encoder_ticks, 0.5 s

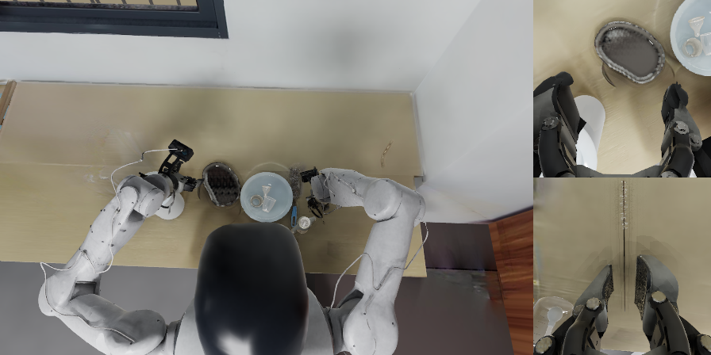R joints 23 -67 -71 -86 54 13 30, 406 -263 12, 0 0 -100, 21 -98 0, 20. L joints 40 -36 -53 -115 23 8 -70, 476 187 273, 51 -35 -79, -57 -82 0, 78. Camera 79 -35 1273, 34 -2 -94, -8 -100 0
2312,1286,1244,1071,2662,2192,2388,20,2505,1636,1443,743,2306,2142,1246,78

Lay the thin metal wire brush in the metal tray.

2310,1287,1245,1069,2661,2196,2380,0,2506,1636,1443,743,2307,2142,1246,79
